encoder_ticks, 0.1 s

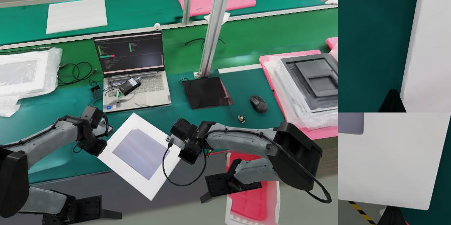R joints 47 75 34 -40 -4 -4, 135 -148 22, 5 15 -99, 78 -62 -6, 0. L joints -25 89 46 -47 -3 13, 221 218 23, 3 5 -100, -62 -79 -6, 0. Camera -91 -36 817, 48 -8 -87, -17 -99 0
2582,2907,2430,1594,2002,2006,0,1762,3064,2576,1517,2010,2198,0

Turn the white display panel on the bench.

2534,2932,2469,1619,2007,1909,0,1729,3038,2548,1506,2053,2113,0
